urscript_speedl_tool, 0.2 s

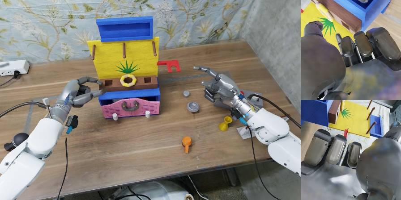R 166 510 446, -98 -17 -2, 8 -37 -92, 94, tips -67 -108 234, -71 -225 233, -22 -139 139, -2 -145 134, 13 -153 127. L -178 560 452, 84 40 37, -49 24 84, 36, tips -53 148 218, -55 196 219, -21 150 135, -3 156 126, 14 163 110. Camera 793, 0 82 58, 100 0 0

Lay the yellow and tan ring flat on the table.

speedl(in_tool([-0.077, 0.121, -0.043, -0.27, 0.06, -0.04]), a=5) # right
rq_move(0) # right
set_thumb([0.000, 0.000, 0.000]) # right
set_index([0.000, 0.000, 0.000]) # right
set_middle([0.000, 0.000, 0.000]) # right
set_ring([0.000, 0.000, 0.000]) # right
set_little([0.000, 0.000, 0.000]) # right
speedl(in_tool([-0.032, -0.049, 0.072, -0.05, 0.63, 0.29]), a=5) # left
rq_move(158) # left
set_thumb([0.000, 0.000, 0.000]) # left
set_index([0.000, 0.000, 0.000]) # left
set_middle([0.000, 0.000, 0.000]) # left
set_ring([0.000, 0.000, 0.000]) # left
set_little([0.000, 0.000, 0.000]) # left
